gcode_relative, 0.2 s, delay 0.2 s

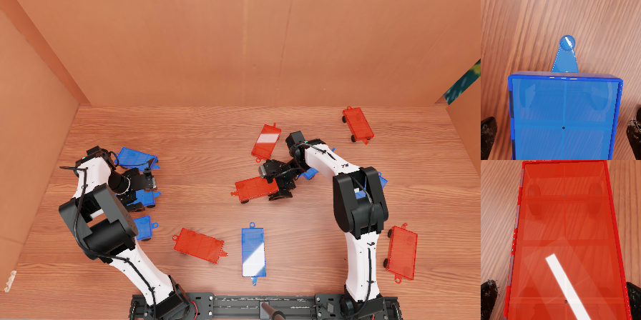R 379 -24 32, -20 65 -74, 96 26 -3, 97. L 335 423 48, 5 -22 -97, -96 -27 1, 97. Camera 17 54 890, 48 2 -88, 1 -100 -2

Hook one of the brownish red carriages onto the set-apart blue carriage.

T1 G91 G1 X-10.3 Y6.9 Z30.9 A0.1 B0.8 C-1.1 S97.6
T2 G91 G1 X-4.2 Y3.5 Z19.5 A-4.2 B-0.7 C5.3 S97.4
